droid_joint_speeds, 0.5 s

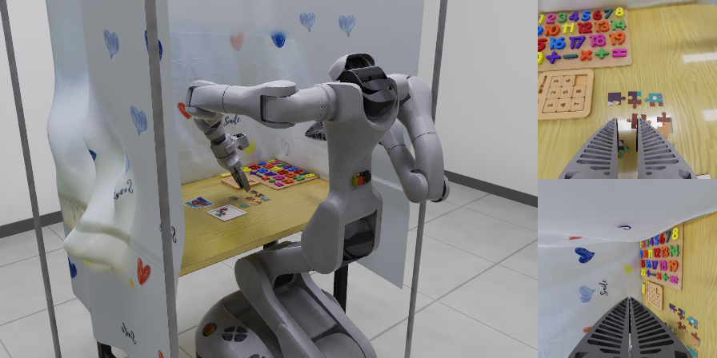R joints -129 18 10 -168 97 -19 -55, 427 -255 257, 93 -1 -37, -37 3 -93, 0. L joints -5 21 113 -67 -52 21 -47, 577 -60 48, 1 -47 -88, -100 8 -5, 31. Camera -1018 1156 810, 72 -60 -34, -64 -77 0

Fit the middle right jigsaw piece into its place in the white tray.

[0.00, 0.00, 0.00, 0.00, 0.00, 0.00, 0.00, 1.00, 0.24, -0.24, -0.35, 0.27, 0.23, 0.11, -0.16, 0.74]
